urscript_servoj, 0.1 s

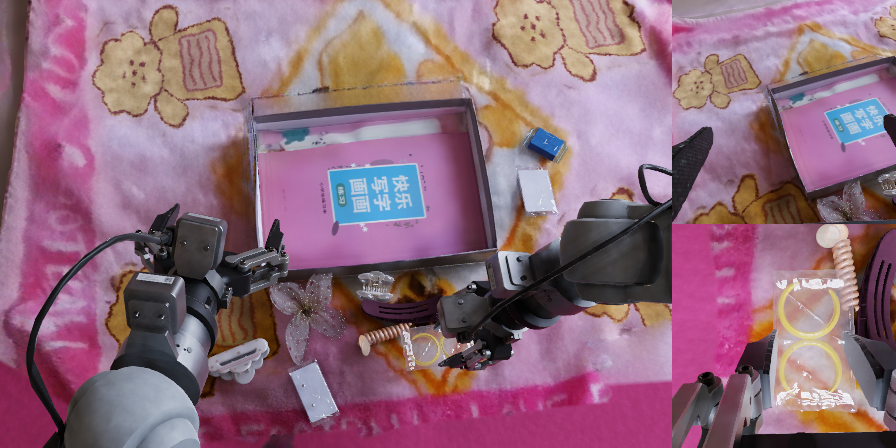R joints 20 53 -98 97 46 -17 -24, 346 -32 57, -6 41 -91, 99 16 0, 45. L joints 86 -45 -22 -137 -53 34 -33, 430 212 264, 82 -12 -56, -14 -99 0, 100. Camera 94 94 1064, 38 1 -93, 2 -100 0
servoj([0.3509, 0.9283, -1.7166, 1.6933, 0.8096, -0.2961, -0.4143]) # right
rq_move(141) # right
servoj([1.4983, -0.7777, -0.3763, -2.3835, -0.9185, 0.5885, -0.5768]) # left
rq_move(0) # left

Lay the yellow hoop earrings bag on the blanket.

servoj([0.4120, 0.8334, -1.6776, 1.7412, 0.8464, -0.3427, -0.4521]) # right
rq_move(255) # right
